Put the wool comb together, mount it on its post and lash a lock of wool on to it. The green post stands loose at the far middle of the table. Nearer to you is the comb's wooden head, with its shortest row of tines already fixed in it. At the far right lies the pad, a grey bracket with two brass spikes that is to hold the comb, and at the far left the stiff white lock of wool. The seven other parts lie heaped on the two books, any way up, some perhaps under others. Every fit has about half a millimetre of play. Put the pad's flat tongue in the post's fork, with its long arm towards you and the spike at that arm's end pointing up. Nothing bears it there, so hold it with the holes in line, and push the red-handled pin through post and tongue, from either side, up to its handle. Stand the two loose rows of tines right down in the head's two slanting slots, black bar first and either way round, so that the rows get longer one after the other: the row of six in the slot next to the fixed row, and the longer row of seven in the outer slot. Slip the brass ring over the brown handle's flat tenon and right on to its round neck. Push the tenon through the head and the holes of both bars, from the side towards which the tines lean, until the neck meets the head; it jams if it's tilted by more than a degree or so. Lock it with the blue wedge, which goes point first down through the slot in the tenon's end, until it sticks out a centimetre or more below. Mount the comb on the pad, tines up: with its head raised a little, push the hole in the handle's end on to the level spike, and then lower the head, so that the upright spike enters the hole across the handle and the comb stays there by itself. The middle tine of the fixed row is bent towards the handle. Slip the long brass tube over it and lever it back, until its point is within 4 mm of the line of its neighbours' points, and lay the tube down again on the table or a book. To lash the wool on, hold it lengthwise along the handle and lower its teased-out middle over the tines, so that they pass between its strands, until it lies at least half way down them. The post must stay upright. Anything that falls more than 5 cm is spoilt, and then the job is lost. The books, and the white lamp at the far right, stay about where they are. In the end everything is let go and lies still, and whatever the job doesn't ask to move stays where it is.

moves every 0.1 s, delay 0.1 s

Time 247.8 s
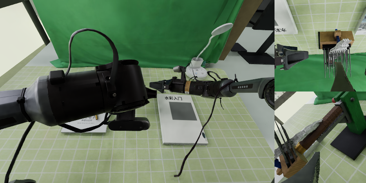C548 R523604355415531543553552567099 L495578314501579562400499503035

hold
hold
hold
hold
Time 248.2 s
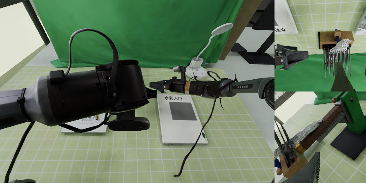C548 R523604355415531543553552567099 L495578314501579562400499503035

hold
hold
hold
hold
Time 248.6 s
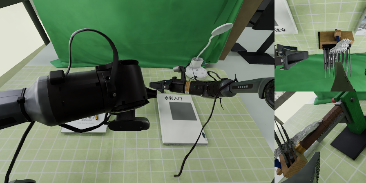C548 R523604355415531543553552567099 L495578314501579562400499503035

done
